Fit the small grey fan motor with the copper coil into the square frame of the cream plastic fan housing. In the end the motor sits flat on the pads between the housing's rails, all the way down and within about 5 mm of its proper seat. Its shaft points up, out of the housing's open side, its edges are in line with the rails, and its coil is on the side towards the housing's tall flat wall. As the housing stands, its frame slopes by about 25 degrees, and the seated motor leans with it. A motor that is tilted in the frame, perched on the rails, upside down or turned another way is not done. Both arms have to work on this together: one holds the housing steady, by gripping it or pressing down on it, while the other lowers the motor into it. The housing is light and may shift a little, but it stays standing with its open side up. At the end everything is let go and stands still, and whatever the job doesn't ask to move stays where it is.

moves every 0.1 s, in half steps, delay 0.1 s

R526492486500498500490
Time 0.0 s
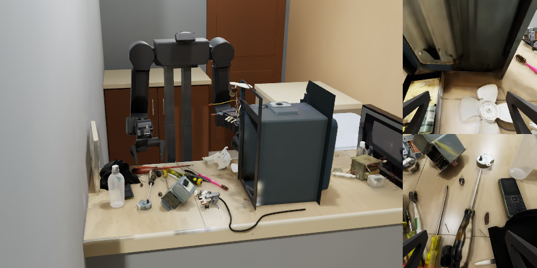C520 R445680671519564425402503478099e410675776 L555678697520536409402503480100e540674817

R549488468500494500490
R572478456497492497494 L498504501
R572482456497494497489
R571488461500492498489
R569490461500492500495
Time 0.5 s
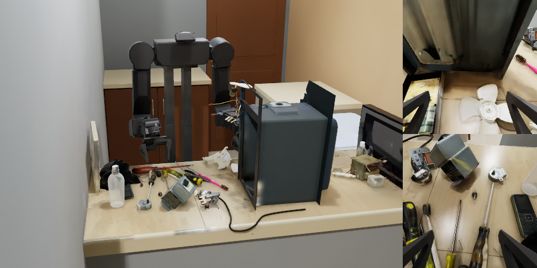C520 R456676664522562425404502474081e416675767 L555678697520536409402503480100e540674817

R570484457498492500490
R573486460500492498490
R571488459500494500494e527484439
R571486459500492500489e523480438
R569488459500490502489
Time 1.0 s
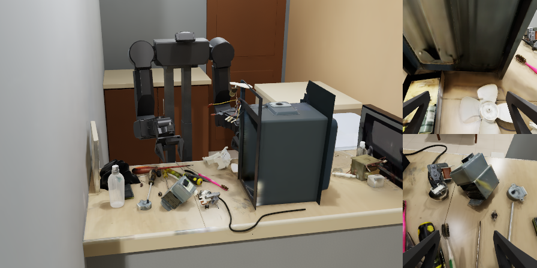C520 R472672655525561425405501468065e424672754 L555678697520536409402503480100e540674817

R564488458500494500495
R573492460500492498489
R572496456500492500489e525472438
R564502454500492500494e517468436
R561510451500490502500
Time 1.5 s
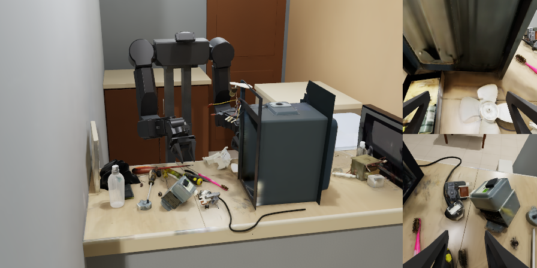C520 R488668645530559425407500463046e431667741 L555678697520536409402503480100e540674817

R553522449501494502500
R544524463504496501500
R549526468504494501492
R544528463502494500492e512464451
R538528462504494501500e508460448
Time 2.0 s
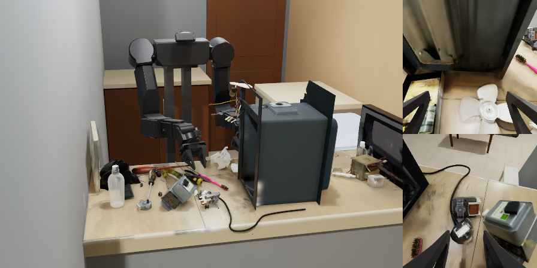C520 R499671634534557425409499458040e436660731 L555678697520536409402503480100e540674817

R519518474501496504500
R506520477
R511522480504500501500
R512514476
R515506479500498500500e503474472
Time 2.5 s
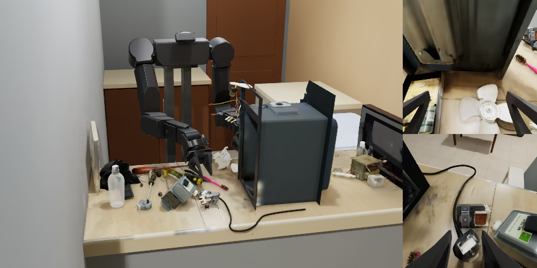C520 R504676628535558426410497455038e438655724 L555678697520536409402503480100e540674817

R518506486e502476474
R510510486
R504510484
R506510485
R508506485502498500500
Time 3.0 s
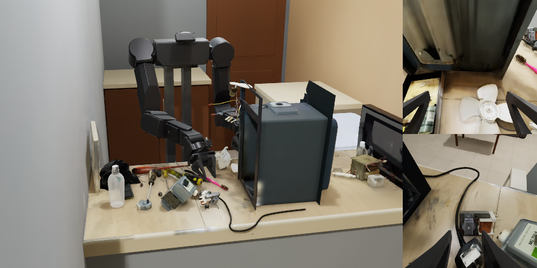C520 R507677625536557427411498454038e439651720 L555678697520536409402503480100e540674817

R506502491
R505500495
R505500497
R505498497
R505498497
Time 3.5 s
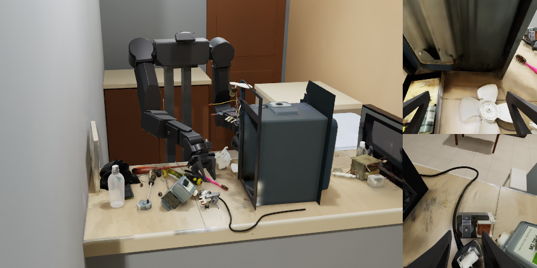C520 R507678624536558427411497454038e439650718 L555678697520536409402503480100e540674817

R505496497
R504496499
R506498501
R506500501
hold
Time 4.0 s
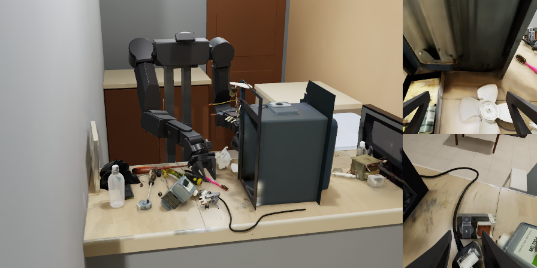C520 R508678624537558427411498454038e439649718 L555678697520536409402503480100e540674817

hold
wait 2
R507512489499500496494
R514522483498498491494
R512530484503498495500
R505528487
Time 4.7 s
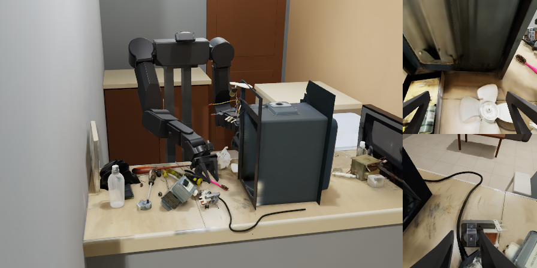C520 R511679622541555427413500452032e441647716 L555678697520536409402503480100e540674817

R500522484
R501518486
R502516490
R501514494
R501514494e504480484
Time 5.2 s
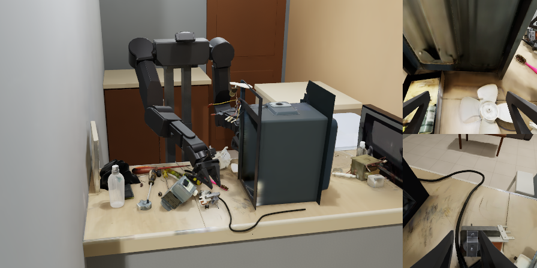C520 R512683618541555427413500451032e445642712 L555678697520536409402503480100e540674817

R502514490e506474483
R496512491
R493512496
R498510501
R498504501
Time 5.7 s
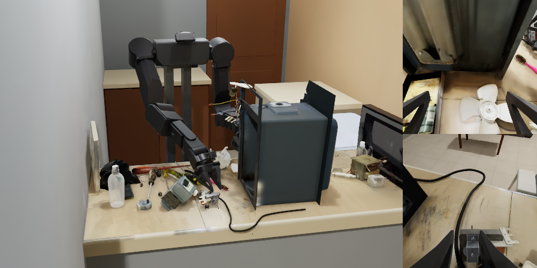C520 R513685617541556428412502452032e446638710 L555678697520536409402503480100e540674817

hold
hold
hold
hold
hold
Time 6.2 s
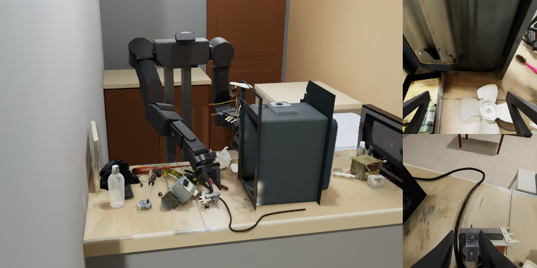C520 R513685617541556428412502452032e446638710 L555678697520536409402503480100e540674817

R500504502
hold
R496502499
R492500498498502500500
R490504498
R494512501
R491520504
R490520506
R490524506
R490526508
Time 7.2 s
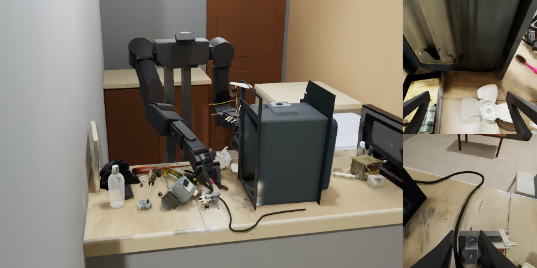C520 R513684616541554426412502452032e446638710 L555678697520536409402503480100e540674817

R490524508
R492518506
R493516504
R493514504
R493514504
R495512505
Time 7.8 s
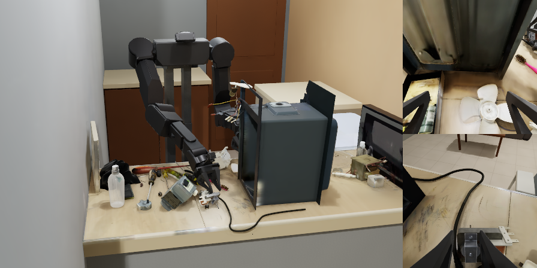C520 R512686617541554427412502453032e446639710 L555678697520536409402503480100e540674817

R494508501
R496504499
hold
hold
hold
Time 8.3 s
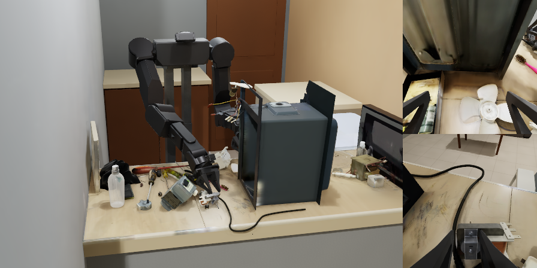C520 R512688618540555427412502453032e446639711 L555678697520536409402503480100e540674817

hold
R500498498500500500468
R500498500500500500468
R500498500500500500483
R502496499500500500486
R502498500500500500486
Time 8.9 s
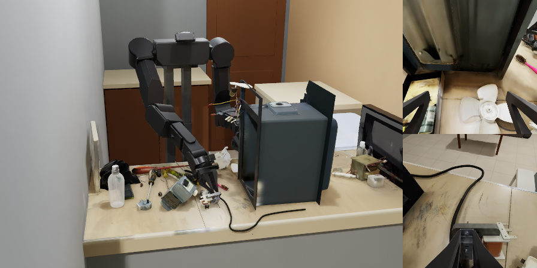C520 R512688618540555427412502453015e446639711 L555678697520536409402503480100e540674818

R500496498500500500486
R500498500
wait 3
R506490499 L482484506491506504500
R513482499 L462468514484512506500
R518466500 L451464523484512506500
R527450500 L447462524482514508500
R528422503495498497490 L444462520482514508500
R528402505493496494490 L450466519484512508500
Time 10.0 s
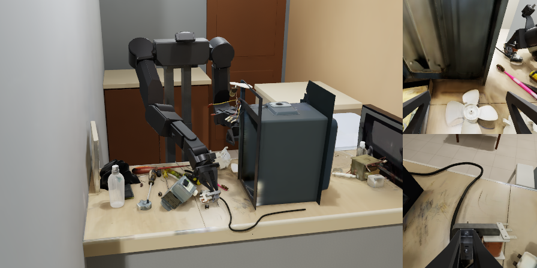C520 R512686619537560429411501454015e445640711 L547671700510523403401496489100e539673823

R523408499487496493490 L460476513488510507500
R507416514491494486490 L460478511488510505500
R488430534499490479490e442536517 L450472511484512508500
R484448523496494483490e448528512 L461482509490508506500
R475456527493492486490 L463488508492508506500
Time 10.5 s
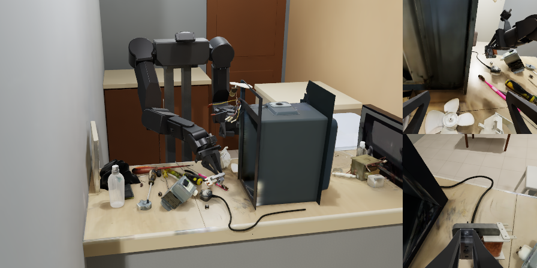C520 R514671625546557433414512451015e440646715 L537664702500511401401490499100e537673826

R483450547498486475490 L460482505486512507500
R488450549496488474490 L461486507488510507500
R475458545499492477490 L462492505490508506500
R473454551501490471490 L454490501488512507500
R476448542496492474490 L459494500490510508500
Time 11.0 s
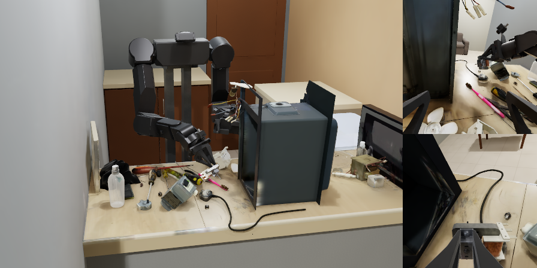C520 R510667637562552440422528444015e429655723 L529658703492498400401486508100e536673827

R481454547500492475490 L462496497490510508500
R483452555501488471490 L454498495490512508500
R485454546497490477490 L463502493492510506500
R483462545500492475490 L459500490490510508500
R485458554504488468490 L451496488486512509500
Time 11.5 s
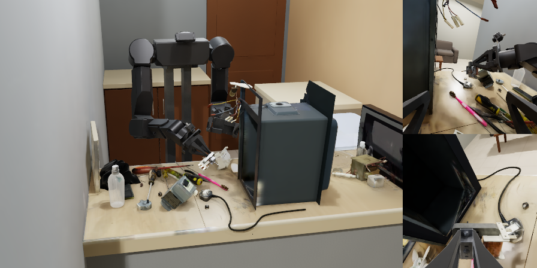C520 R506662650576540449435546439015e422663734 L520656703484487402403483518100e534673826

R487452565502486466490 L442492484481514510500
R486458567502486466490 L443490482481514510500
R490458568504486466490 L464498485501518539500
R492458568504488468490 L486502490517522568500
R495466540499494479490 L499504496510510537500
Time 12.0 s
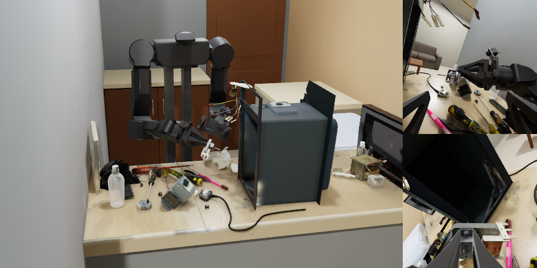C520 R505655667591519463461567437015e418669746 L509654701475474407414461534100e532674822

R496468536500494482490 L503504495510508535500e503500495
R497464540502490476490 L501504496513514550500e505500495
R498464545499492477490 L495504497511514540500
R499480529501496488490 L497506497507508522500
R503476523499496485490 L499500498504504517500
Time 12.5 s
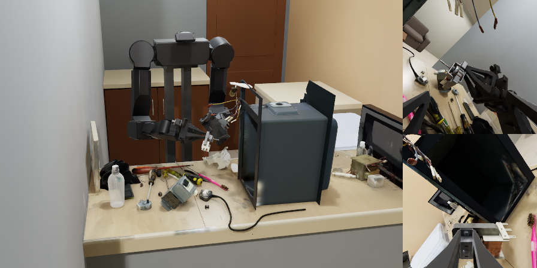C520 R503652677595507470475574437015e416671753 L509654700476474407439429536100e531675822

R505466524498494483490 L499502498506506526500
R505470524499496485490 L497504497507506524500e509500496
R503476523501496486490 L497504497508506520500e513500497
R503474521499496485490 L492502500505508514500
R502474519498498489490 L500498498503504513500
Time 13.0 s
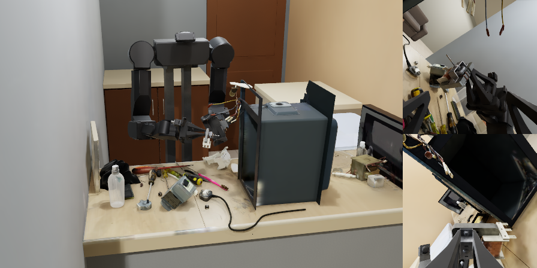C520 R503650681597499474484577438015e416672756 L509654700477474406457416534100e531675821

R502474519498498489490 L500500498503504513500
R504474519499498487490 L498498500503506515500
R503476513498498489490 L498500500502504511500e513500497
R502478509542496479490 L500500498510510535500e507500497
R501478504587494471490 L496500499519520566500
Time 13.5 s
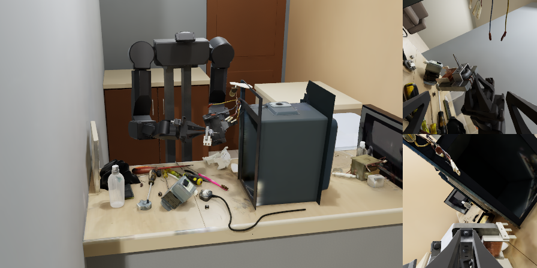C520 R503649684597496476491584446015e417673759 L509654700477473406474409532100e531675821

R506472510550496479490e527506517 L496498499510510537500
R504462509501500488490e506500501 L498490501498502508500
R500478502493500496490 L500492500
R501484502 L502494500
R501484502 L500496500
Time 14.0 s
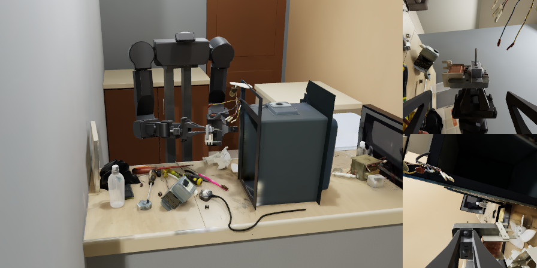C520 R504648685597492475501597475015e422674762 L509655700475475406498404526100e530675821

R501484502 L500496500
R500484502
R500488500
R500492500
R500494498
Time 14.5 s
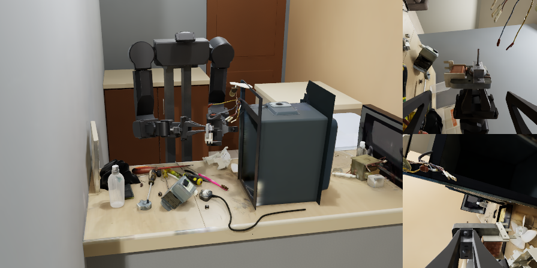C520 R504647685597492476502596474015e421674762 L509655700475475406498404527100e530675821

R500494498
R500496498
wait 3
L498494483500498502500
L495490468497496503500
L491486459497496503500
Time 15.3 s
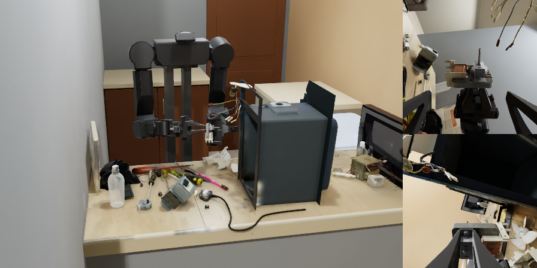C520 R504646685597491476502596473015e421674762 L509654699476474406498404528100e530675820

L491496467e511504463
L491502477e523502473
L484504480
L491502479
L492502480
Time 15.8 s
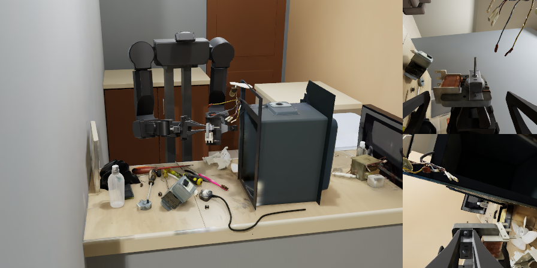C520 R504646685597491476502596473015e421674762 L508651693479472406498404529100e531676813

L492502484e518500477
L490504483e522500476
L488502483
L495506486500502500460
L496506493500502500460
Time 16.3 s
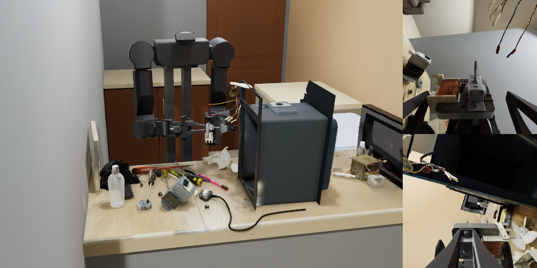C520 R504646685597491476502596473015e421674762 L507650689479471406498404530092e533676809

L495506495502502500460
R500504498 L495502497500502500460
R500504498 L495500497500502500460
L495502497500502500460
L495498497
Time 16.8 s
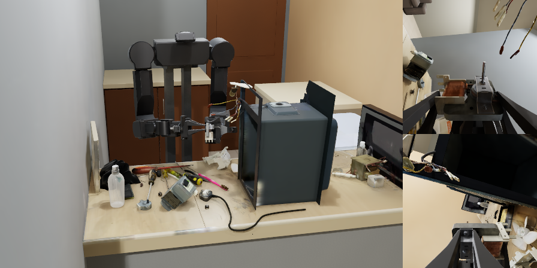C520 R504646685597491476502596473015e421674762 L507651689479472406498404529072e533676809

L494498499
R500504500 L496498499
R500504500 L496498499
L496498499
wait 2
R500502502502500500520
R500502502502500500520
R500502502500500500517
L501494502
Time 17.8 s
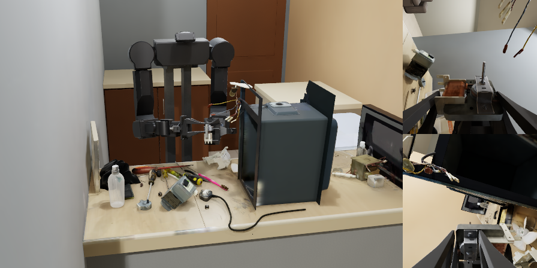C520 R503646685597491476502596473031e421674762 L506652688478473406499404528072e533676808

L501492502
L501492502
L501492502
R480504508 L503492503
R458506511 L501494502
R434510517
R418516515 L504504499
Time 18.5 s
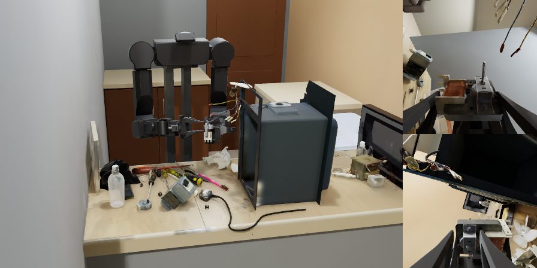C520 R500645687597490477504596473033e419674763 L506651689478472407499404529072e534676808

R440510510 L504506499e515498497
R471502510501508515500 L502506499492484457490e532496493
R490496514503512523500 L500504500480474411490
R491486520500512527500 L500496498477474408490
R496488526500512527500 L503496495476472402490
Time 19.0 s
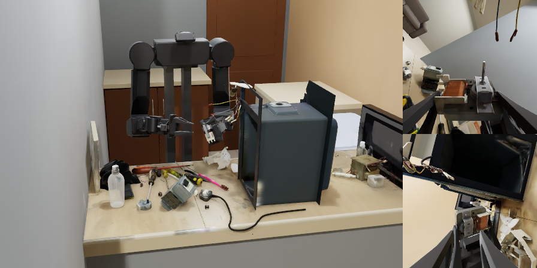C520 R491648688595503470490597477033e412674767 L506652689479473406454418534072e539675808

R496486524498512526500 L503490497475474406490
R500486525500510527500 L502486499475474408490
R503488523500510527500 L502486500473472405490e522494487
R506482520498508526500 L498488500473474407490e519494488
R509476514496508526500 L500490498474474410490
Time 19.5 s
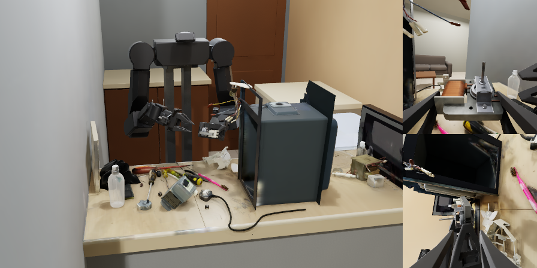C520 R490649692586530459462591485033e410673764 L506653689478473406403501523072e548673805

R511476513496508526500 L502492499476472404490
R513480515498508524500 L505496497475472406490
R515482516498508524500 L501500496475474406490
R517488506497502514500 L503504495488486448490
R521494499495494503500 L505502495497498493490
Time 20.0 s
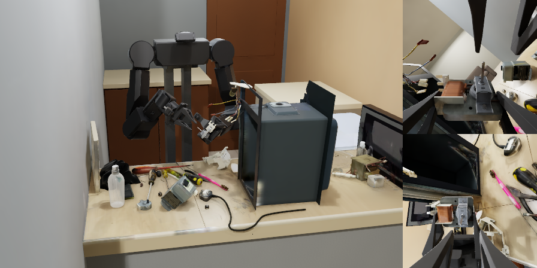C520 R492647695572549451440580492033e413670751 L506652689477473406438578493072e554671801

R514510491 L504500499
R515512487 L504498499
R513514487 L505500497
R515508487 L504500499
R512504493 L503500497
